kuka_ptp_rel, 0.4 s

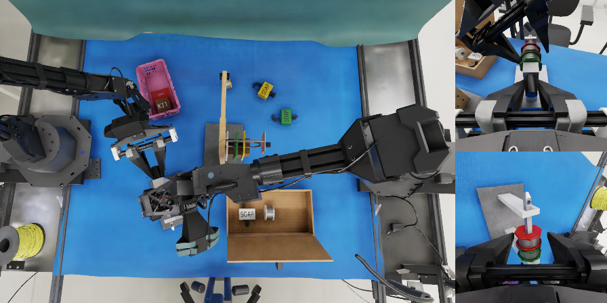R joints 12 32 -18 9 42 -103, -137 128 118, -19 49 -85, -28 80 52, 54. L joints 26 8 48 -73 72 145, -63 155 113, -88 -31 -36, -33 94 -1, 18. Camera -132 -15 771, 19 0 -98, 2 -100 1

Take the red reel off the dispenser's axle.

R: PTP_REL {A1 -0.21, A2 0.62, A3 -1.11, A4 0.17, A5 1.05, A6 -0.14}
R: GRIP(54.4)
L: GRIP(14.3)
